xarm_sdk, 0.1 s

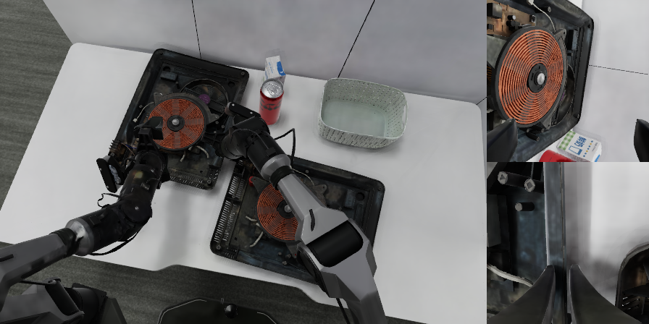R 412 83 53, 19 30 -93, -6 -95 -31, 9. L 361 211 173, 87 12 -49, 48 8 87, 87. Camera 98 -27 859, 34 7 -94, 20 -98 0
right.set_servo_cartesian([411.6, 82.8, 52.7, -161.4, -9.5, -6.9])
right.set_gripper_position(80)
left.set_servo_cartesian([360.7, 211.3, 172.9, 119.1, 1.0, 98.2])
left.set_gripper_position(745)

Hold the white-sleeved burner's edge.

right.set_servo_cartesian([410.8, 80.7, 51.7, -162.0, -9.4, -6.7])
right.set_gripper_position(23)
left.set_servo_cartesian([358.7, 209.0, 168.1, 120.1, 1.3, 97.6])
left.set_gripper_position(749)
